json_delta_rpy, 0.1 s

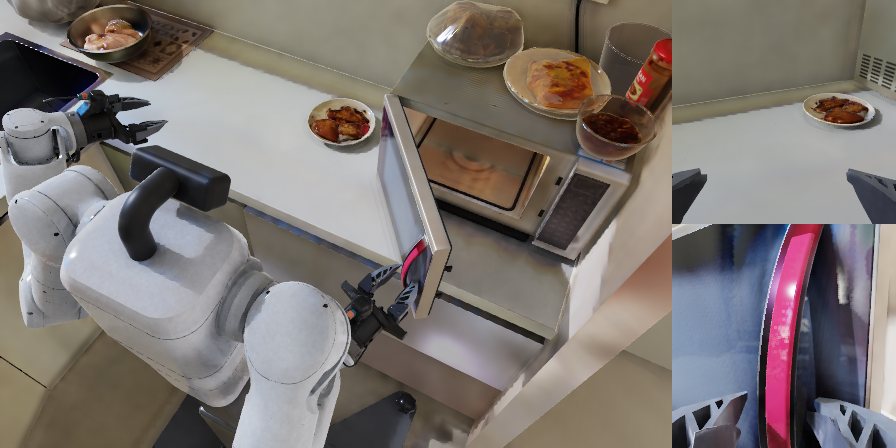R 265 -254 139, 95 -28 14, -28 -96 0, 39. L 357 411 191, 89 -35 -28, -37 -93 -1, 79. Camera -205 -362 951, 52 28 -81, 47 -88 0

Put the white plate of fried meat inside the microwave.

{"right": {"position": {"x": -3.4, "y": 1.6, "z": 0.2}, "rotation": {"roll": -0.1, "pitch": -0.1, "yaw": 0.2}}}
